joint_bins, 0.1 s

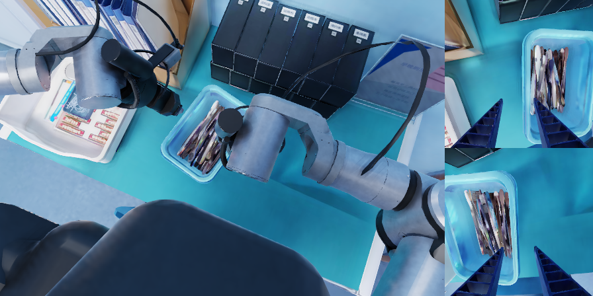R joints -80 -35 68 -110 -67 85 16, 322 17 168, 20 12 -97, -23 -96 -17, 47. L joints -50 80 -51 -123 73 62 43, 364 205 170, 29 -23 -93, -22 -96 17, 48. Camera 150 -14 884, 22 9 -97, 38 -92 0

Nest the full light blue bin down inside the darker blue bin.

127 123 125 123 124 131 129 136 129 136 131 131 138 124 138 138
